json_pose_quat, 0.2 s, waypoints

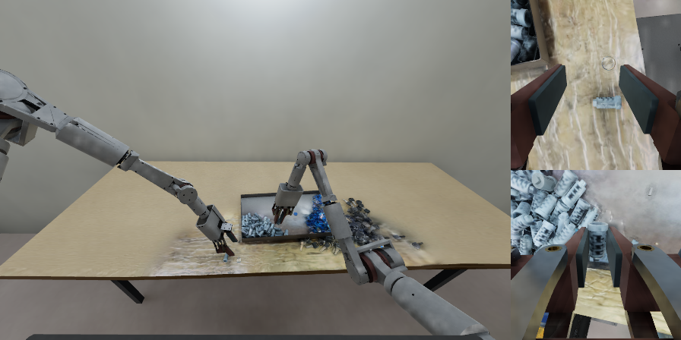R 583 -99 72, 1 17 -98, 13 -98 -17, 15. L 470 86 57, -5 -41 -91, -99 12 0, 48. Base. Head 0 36. Camera 109 0 679, 81 0 -59, 0 -100 0
{"right": {"position": [0.583, -0.099, 0.072], "rotation": [0.087, -0.994, -0.067, -0.009], "gripper": 0.015}, "left": {"position": [0.470, 0.086, 0.057], "rotation": [0.158, 0.647, -0.732, 0.140], "gripper": 0.048}, "base": [0.000, 0.000, 0.000], "head": [0.000, 0.628]}

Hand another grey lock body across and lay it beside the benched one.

{"right": {"position": [0.579, -0.094, 0.074], "rotation": [0.101, -0.993, -0.059, -0.010], "gripper": 0.000}, "left": {"position": [0.472, 0.082, 0.060], "rotation": [0.169, 0.644, -0.731, 0.148], "gripper": 0.049}, "head": [0.000, 0.627]}
